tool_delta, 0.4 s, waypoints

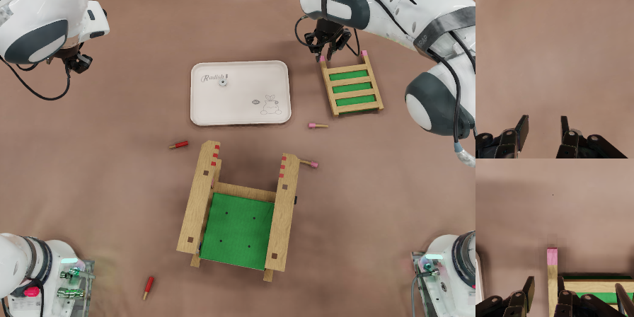R 242 970 690, 2 97 -23, 99 2 15, 28. L -433 733 511, -44 88 15, 84 47 -27, 38. Camera 1034, -2 94 35, 100 2 0

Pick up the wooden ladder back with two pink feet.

R508507499499496503501 L500500500500500500501
